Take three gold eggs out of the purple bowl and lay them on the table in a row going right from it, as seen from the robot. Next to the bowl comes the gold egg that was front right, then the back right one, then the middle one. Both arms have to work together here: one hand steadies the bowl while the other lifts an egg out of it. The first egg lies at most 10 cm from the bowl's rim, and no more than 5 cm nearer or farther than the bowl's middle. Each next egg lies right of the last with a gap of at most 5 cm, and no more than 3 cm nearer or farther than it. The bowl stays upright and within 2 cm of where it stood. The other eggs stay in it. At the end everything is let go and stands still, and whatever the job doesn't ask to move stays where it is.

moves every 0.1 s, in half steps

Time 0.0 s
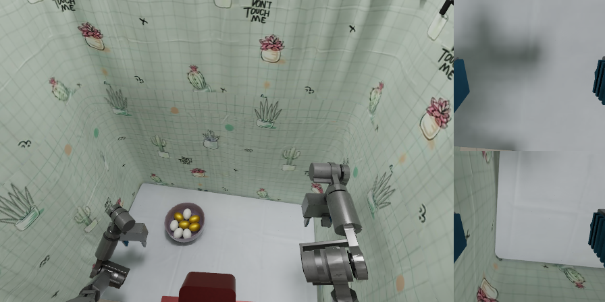C547 R585714355503600500400503504074e565635293 L396779363498600502600502496074e379750325

L504500502500502500500e502498502
R504498498 L508498508500508498500e502496506
R504498498 L521496519500516494500e509490512
L534492528500524492500e513484519
L544488535500532492500e517476525
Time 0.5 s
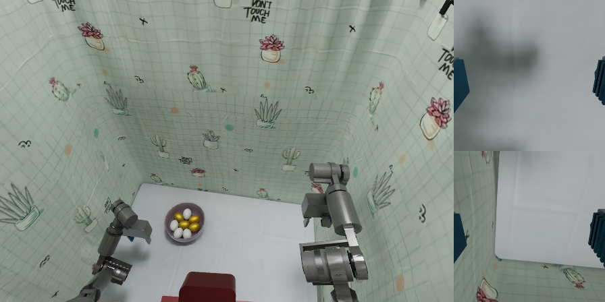C547 R585714355503600500400503504074e565635293 L402777368503600502598497481074e382747328

L552484541501538490500e522472529
L563480546503540488500e526466531
L569474548503544486500e528460532
L573470550505548486500e530456534
L577466550507550486500e532452532
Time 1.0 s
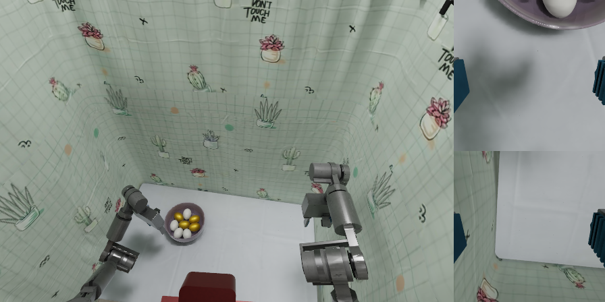C547 R585714355503600500400503504074e565635293 L421771381516599502581488442074e389737336

L577464546509550487500e532450530
L577462544511548487500e532448528
L574460540511546487500e531446524
L570460536511544489500e531444522
L566460530512542491500e529446518
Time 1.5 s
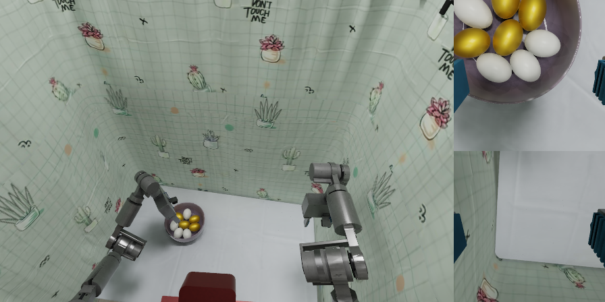C547 R585714355503600500400503504074e565635293 L441760392527596502546489412074e398723343

L560462527512538491500e527450514
L551466523512534491500e523456511
L543472517510528493500e518462507
L533476514508522496500e514470505
L523482511508516498500e510478503
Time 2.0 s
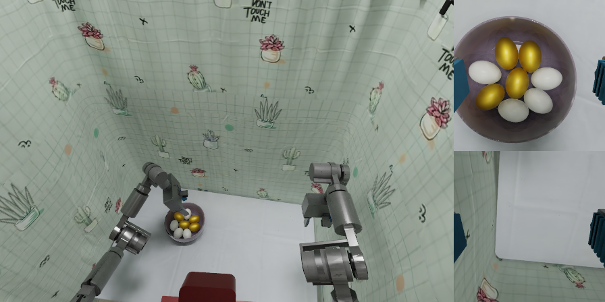C547 R585714355503600500400503504074e565635293 L453752397534594503520496402074e404713345

L512492505504508498500e504490502
Le500498500
hold
L496502498
L496502498
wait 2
R498504502e500502502
R491518511500498502500e500504508
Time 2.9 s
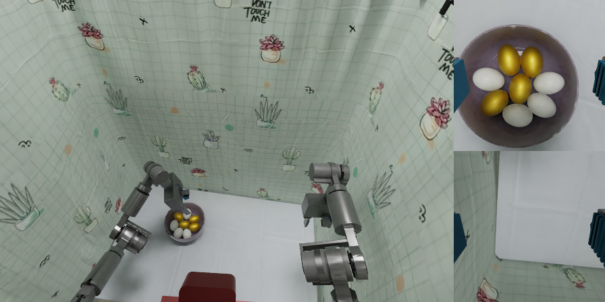C547 R584714355503600500400503504074e565636294 L454751397535594503518497402074e404711345

R481534521500494504500e501510518
R472552530500492504500e502514526
R460568538500490506500e504520534
R448584541501488510500e504526540
R436600542503486512500e505532546
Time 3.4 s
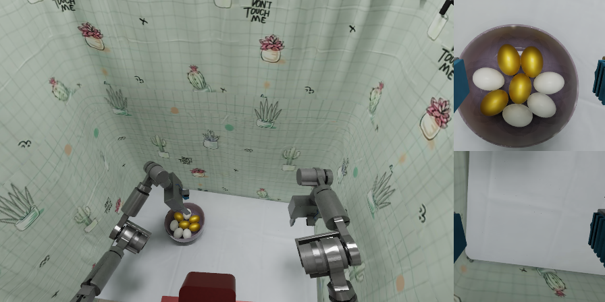C547 R574732364496600501400496495074e566641302 L454751397535594503518497402074e404711345

R422610541503486516500e505538550
R406618538503486518500e505546554
R391626528503486522500e505552558
R377630519502488526500e505560558
R364628508502490528500e503568558
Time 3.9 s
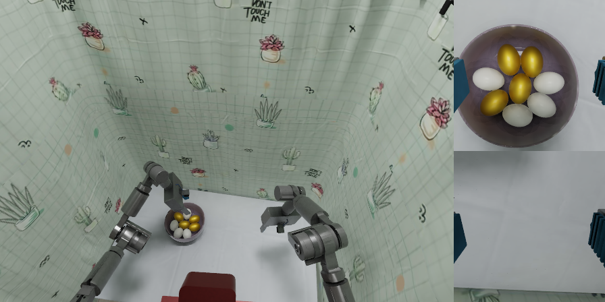C547 R546764372476597503404477482074e567654316 L454751397535594503518497402074e404711345

R352622497504494532500e503572554
R341612485504498536500e503576550
R334600476502502538500e503584546
R332584468500506540500e500590542
R334564466500512540500e500592534
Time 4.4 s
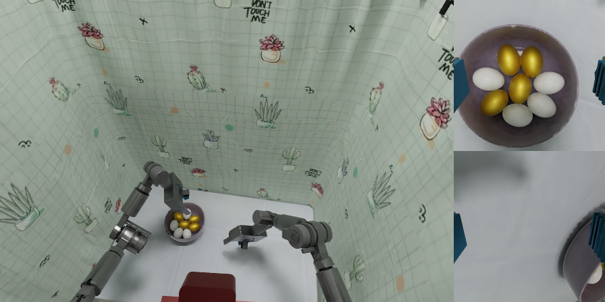C547 R502789368445583507417447483074e567676328 L454751397535594503518497402074e404711345

R338546463500518540500e500592528
R346526467498522540500e497594522
R360512472496526540500e497594514
R377498481496530538500e496594508
R395490490492536535500e494588502
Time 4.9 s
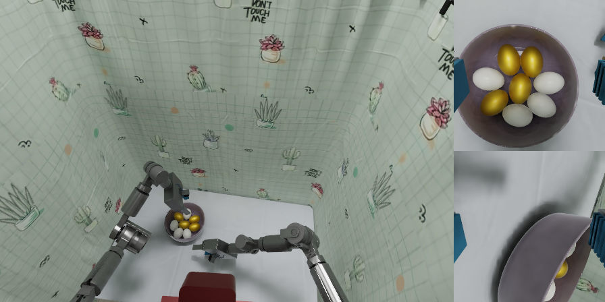C547 R465793362423559522439420501074e567700332 L454751397535594503518497402074e404711345

R414484499492538531500e494586496
R434484508488540529500e496582492
R455484515487540525500e493576488
R471488520489540521500e495570484
R485492523487540517500e495566482
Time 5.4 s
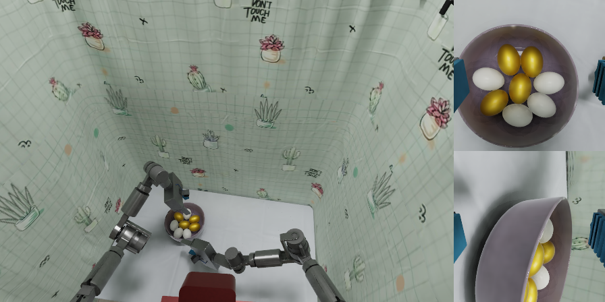C547 R452789365423544546465411527074e565720330 L454752397535594503518497402074e404711345

R497496522487538513500e495558480
R507502522487536511500e495550482
R513506517486530509500e497544482
R515508515488526507500e497536484
R515508513490522505500e497528486
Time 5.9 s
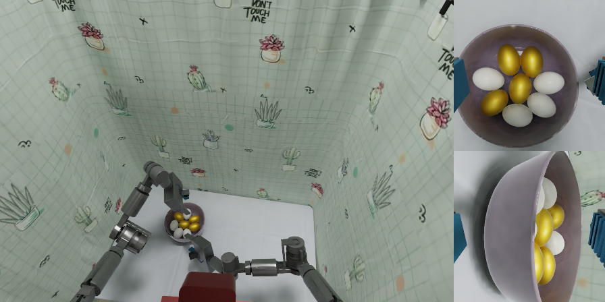C547 R455790371436545562482412545074e564731325 L454751397535594503518497402074e404711345

R512506507492514502500e497520490
R508504504496508502500e500510496
R504502502e500504498
hold
hold
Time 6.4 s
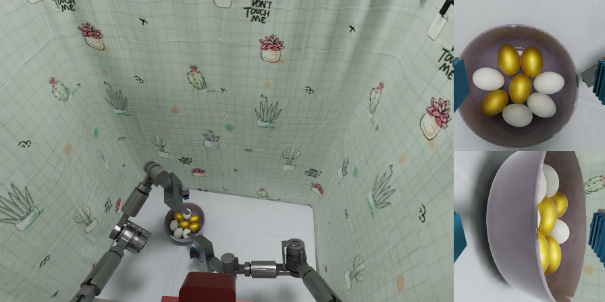C547 R456790372438546564486413548074e564734324 L454752397535594503518497402074e404712345

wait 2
R494504504500500500495 L502512502498498502495
R488510509500500500495 L504524502498498504495
R488512509500500500493 L506528502498496504493
R488512509500500500493 L506528502496496504493
R489510511500500500493e491520486 L506528500496496504493
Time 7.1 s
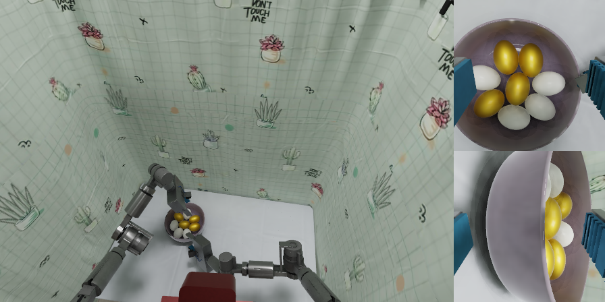C547 R454793374439546565486413548065e561735323 L455758397531595502521495402064e406713345

R492506506500498500493e499522488 L504514500498498502493
R494506504498500500493 L504516502498498502500
R494504506500500500493 L504524502496498504500
R492504506500500500493 L506528500496498504500
R492506506500500500493 L506528502496496504500
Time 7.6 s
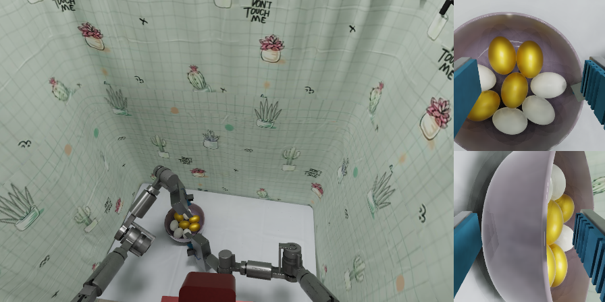C547 R452794376439546564486413548054e560738321 L456764398528596500523493403060e408713345

R492504506500500500493e495518488 L504526502498496504500
R496502502500500500493e499520488 L502516500
R500502500498500500493 L504516500498498504500
R500502500500500500493 L506522502496496504500
R500500500500500500493 L506524502496496504500
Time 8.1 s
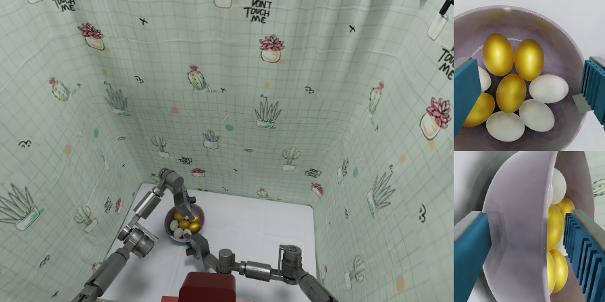C547 R451794376438546564485413548043e559740320 L458769398525597498526491404060e411713344

R500498502500500500493 L504522502
R500500500500500500493e503516490 L504518502498498502500
R500502500500500500493e503520488 L504518502498498504500
R500502500498502502493 L504514502
R500498500500500500493 L502510500498498502500
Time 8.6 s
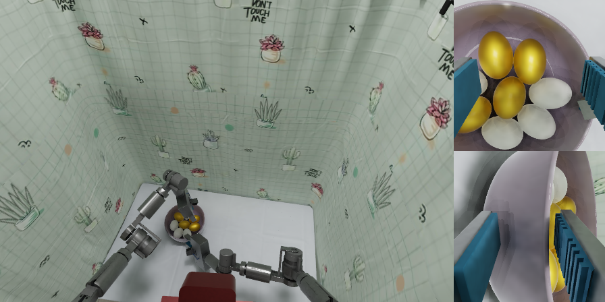C547 R451795376439546564486414548031e560742318 L459774398523597497528490405060e414712344

R500500500500500500493 L502512500
R500500500500500500493 L504510502
R500500500500500500493 L502510502498498502500
R500500502500500500493 L502510500
R500500500500500500495e503516490 L502506502
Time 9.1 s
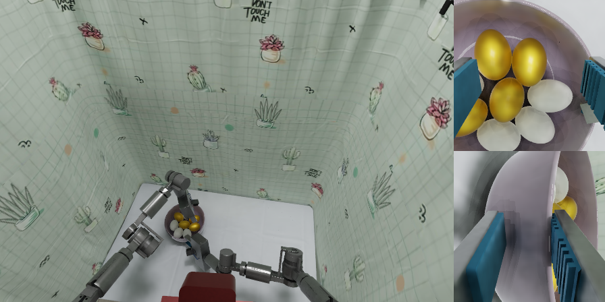C547 R451795376439546564486414549025e560742318 L459777398521598496530490405060e417710344

R500500500500500500495e503518488 L500508500
R500500500500500500506 L502508500498500502500
L502508500e506480502
L504502502e498490502
L500504502
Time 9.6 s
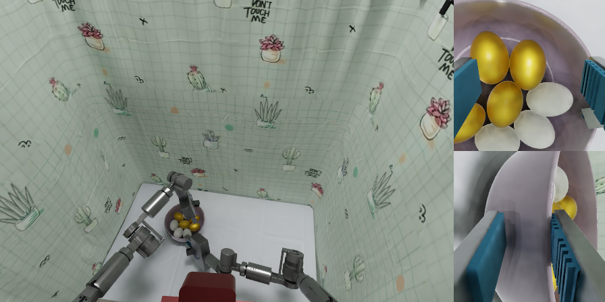C547 R451795376439546564486414549025e560744317 L460779398520598495530489405060e418707344

L500504502500498502500
L500504500
Re501512490 L502504500
Re501514490 L502506500
hold
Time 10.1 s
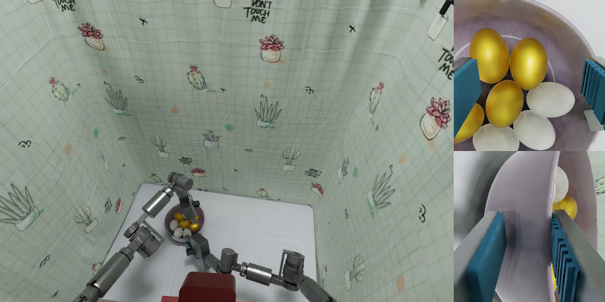C547 R451795376439546564486414549025e560746316 L460780398520598495531489405060e419707344

L500504502498498500500e512478497
L500506502e518472497
hold
L502502500
L500504500
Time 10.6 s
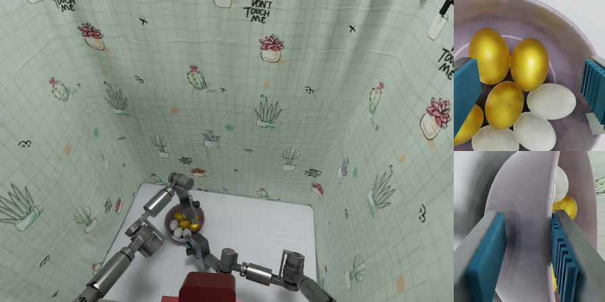C547 R451795376439546564486414549025e560746316 L460781398519598495532489406060e421703343

hold
Re500510492
Re502508494
hold
hold
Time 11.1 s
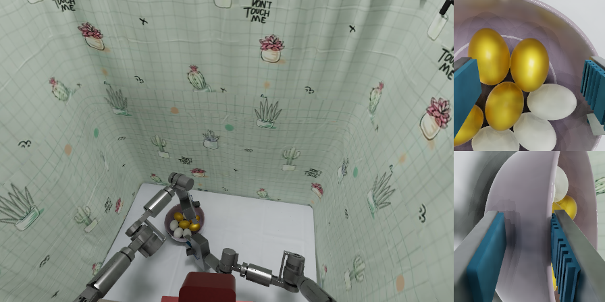C547 R451795376439546564486414549025e560747315 L460781398519598495532489406060e421704343

hold
hold
L498510496502502500495
L495522490502506500495
L491530486502506502491
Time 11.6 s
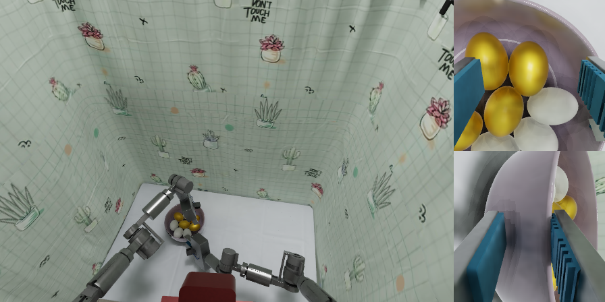C547 R451795376439546564486414549025e560747315 L460783398520598496529490405054e417711344

L491532486502506502492
L495524488502506502500
L495526490
L498528494500502500500
L498530494500502500500
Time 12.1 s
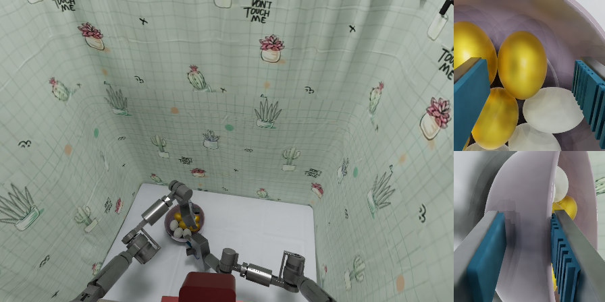C547 R451795376439546564486414549025e560747315 L459790395519598496525491404049e414720343

L498528494500502502500
L498522494
L500520496
L500524498
L498522506
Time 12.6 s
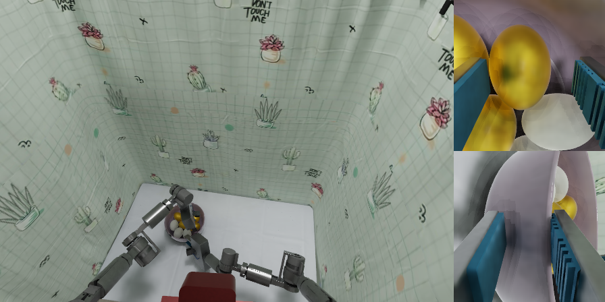C547 R451795376439546564486414549025e560747315 L458797395518598496525491403049e413723342

L497518514e508480504
L499514510e504486504
L500514502e496504500
L500518498
L500518498
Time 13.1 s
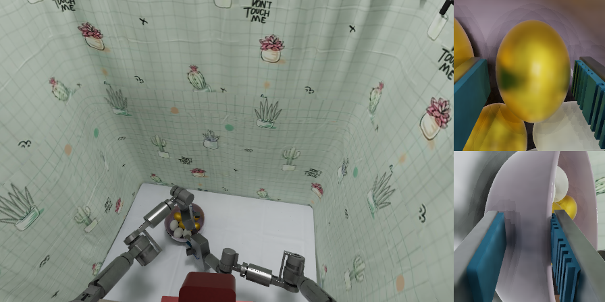C547 R451795376439546564486414549025e560747315 L458801396518598496525492404049e415721342

L500510500500502500495
L502502500500502500495
L500500500500500500491e492508500
L500500500502500500491e490508501
L500500500500500500491e490508501
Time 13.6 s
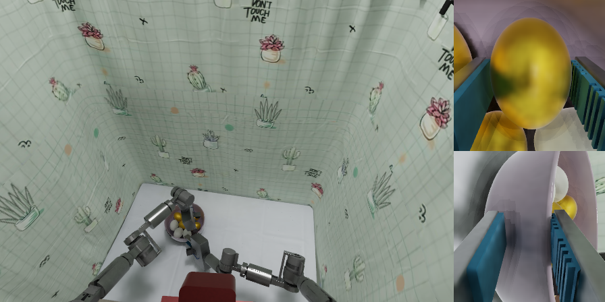C547 R451795376439546564486414549025e560747315 L458802396518598497524492403043e415721342

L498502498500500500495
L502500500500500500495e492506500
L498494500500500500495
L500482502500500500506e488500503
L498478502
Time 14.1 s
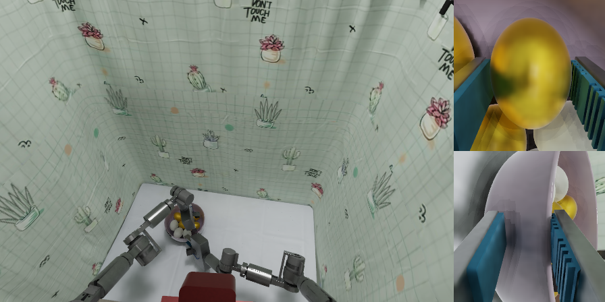C547 R451795376439546564486414549025e560747315 L458800396518598496524492403043e415720343

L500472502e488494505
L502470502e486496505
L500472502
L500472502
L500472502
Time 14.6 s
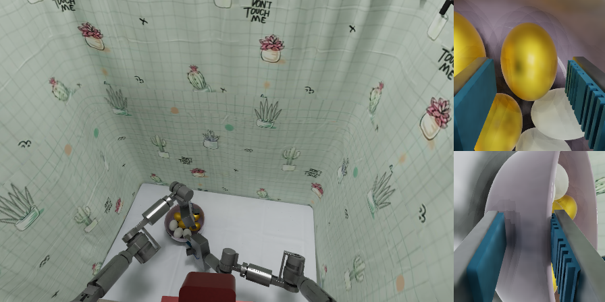C547 R451795376439546564486414549025e560747315 L458793396517598496523492403041e414717343

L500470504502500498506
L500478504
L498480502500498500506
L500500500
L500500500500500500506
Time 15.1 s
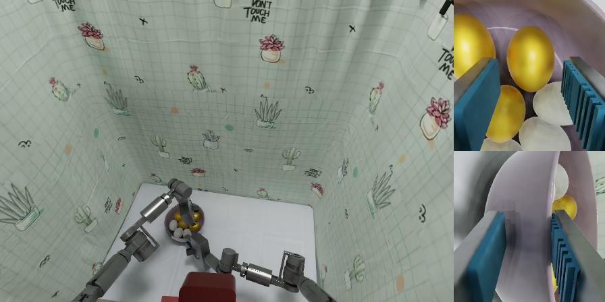C547 R451795376439546564486414549025e560747315 L458789397518598497525492403035e413716344

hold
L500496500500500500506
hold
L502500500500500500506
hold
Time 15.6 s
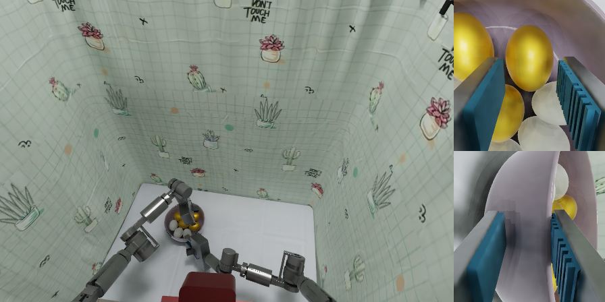C547 R451795376439546564486414549025e560747315 L458788397518598497524492403030e413716344

L500500500500500500506
hold
L500500500500500500506
hold
L500500500500500500506
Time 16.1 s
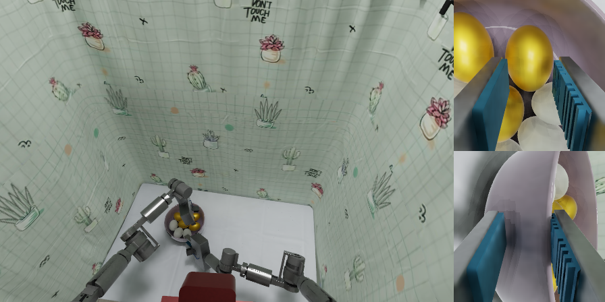C547 R451795376439546564486414549025e560747315 L458788397518598496524492403025e413715344

hold
L500500500500500500506
hold
L500500500500500500506
hold
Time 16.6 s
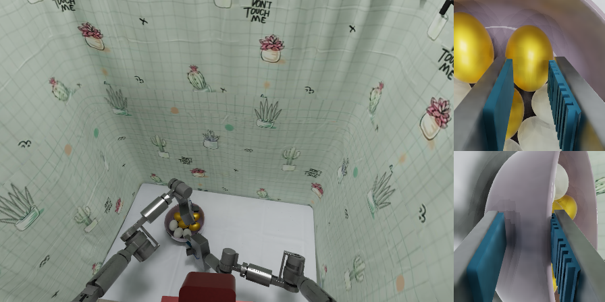C547 R451795376439546564486414549025e560747315 L458788397518598496524492403020e413715344

L500500500500500500506
hold
L500500500500500500506
hold
L500500500500500500506
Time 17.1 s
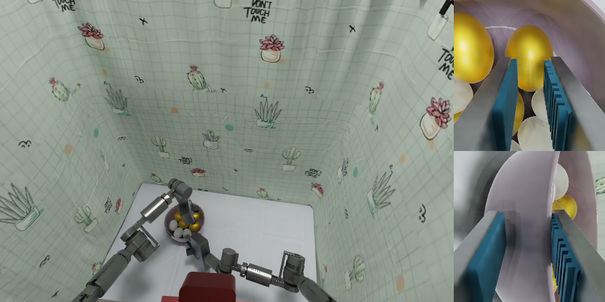C547 R451795376439546564486414549025e560747315 L458788397518598496524492403014e413715344

hold
L500500500500500500506
hold
L500500500500500500506
hold
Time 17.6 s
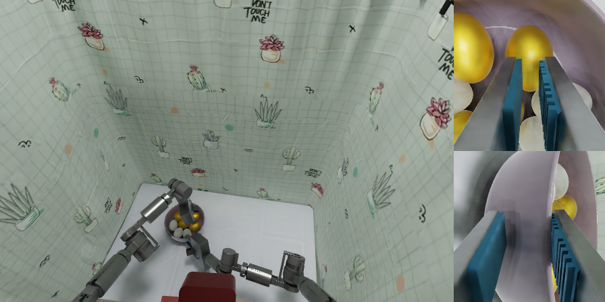C547 R451795376439546564486414549025e560747315 L458788397518598496524492403009e413715344

L500500500500500500506
hold
L500500500500500500506
hold
L500500500500500500506
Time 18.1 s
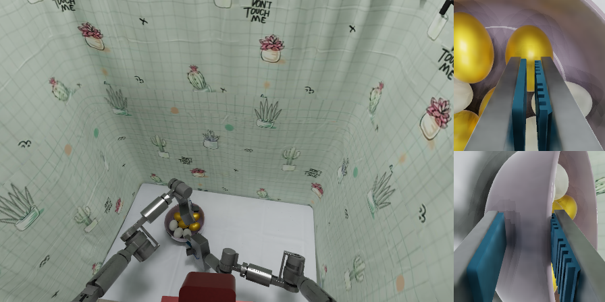C547 R451795376439546564486414549025e560747315 L458788397518598496524492403004e413715344

hold
L500500500500500500506
hold
L500500500500500500506
hold
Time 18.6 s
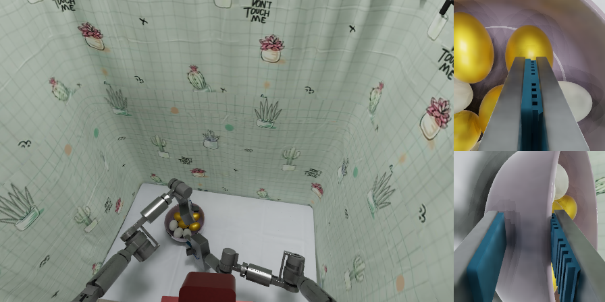C547 R451795376439546564486414549025e560747315 L458788397518598496524492403000e414715344

L500500500500500500506
hold
L506492502500500500540
L510482505500500500540
L512476507500500500539
L514474507500500500520
